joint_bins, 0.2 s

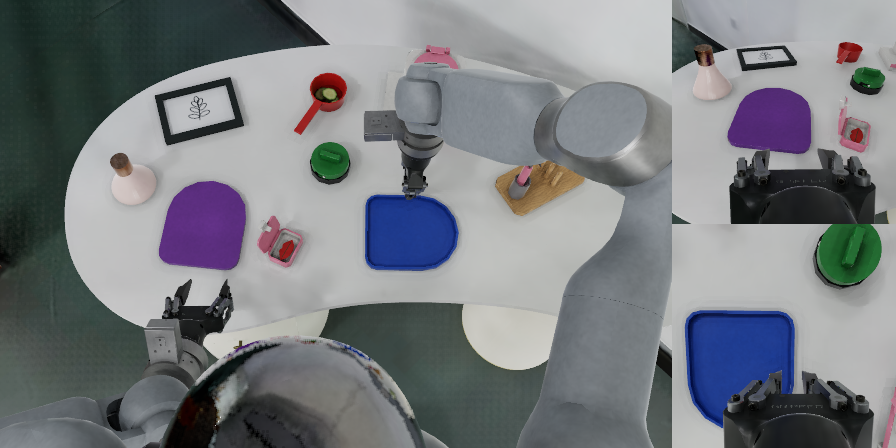R joints 33 78 -112 71 59 -28 -42, 538 -129 36, 0 0 -100, 100 2 0, 24. L joints 86 -26 16 -134 -59 -3 -60, 340 205 69, 80 -2 -61, 3 -100 7, 60. Camera 2 -20 1143, 39 2 -92, 4 -100 0

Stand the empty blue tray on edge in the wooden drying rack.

128 128 128 128 128 128 128 60 149 132 132 130 151 112 129 150
